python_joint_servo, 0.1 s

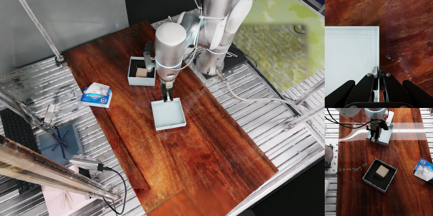R joints 13 -14 16 149 -13 73 59, 353 102 55, 1 0 -100, -30 -95 0, 2. Camera 610 508 893, -23 -39 -89, -88 47 3
arm.servo_j([0.230, -0.245, 0.282, 2.607, -0.224, 1.267, 1.026])
arm.gripper.move(0.002)

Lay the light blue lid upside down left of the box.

arm.servo_j([0.250, -0.282, 0.250, 2.617, -0.259, 1.308, 1.054])
